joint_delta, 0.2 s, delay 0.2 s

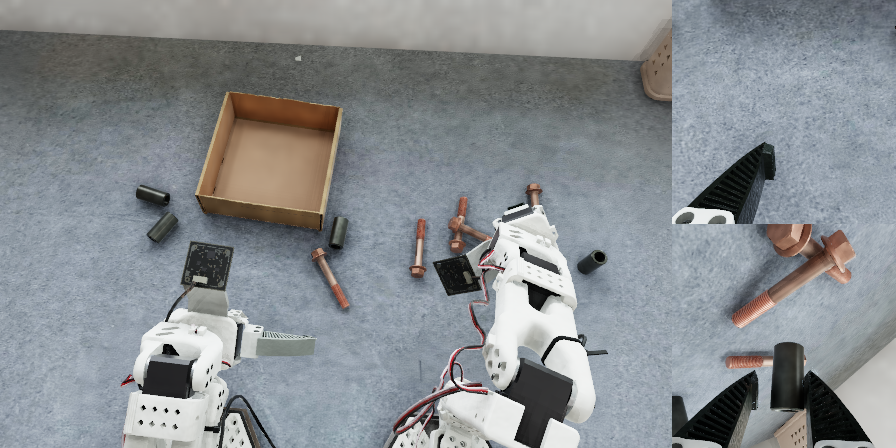R joints 21 -11 51 6 47, 237 -209 58, 64 -27 -72, 74 45 49, 17. L joints 2 -105 91 74 -89, 120 98 35, 50 -4 -86, -11 -99 -1, 114. Camera -6 -1 562, 41 -1 -91, 3 -100 2

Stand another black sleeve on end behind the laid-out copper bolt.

R593471578457883483
